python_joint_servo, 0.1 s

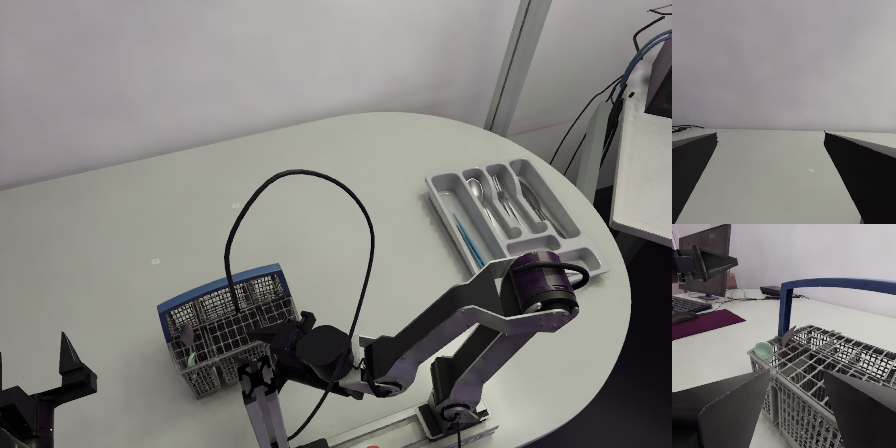R joints 71 78 14 46 23 6, 179 6 156, 66 70 -29, 73 -68 2, 45. L joints 4 1 2 -1 5 -4, 238 292 232, 100 0 1, 0 -100 3, 89. Camera -213 -5 867, 62 -23 -75, -34 -94 0
right.servo_j([1.242, 1.358, 0.245, 0.811, 0.398, 0.103])
right.gripper.move(0.045)
left.servo_j([0.064, 0.024, 0.034, -0.013, 0.079, -0.065])
left.gripper.move(0.089)

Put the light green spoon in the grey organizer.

right.servo_j([1.275, 1.502, 0.278, 0.957, 0.407, 0.070])
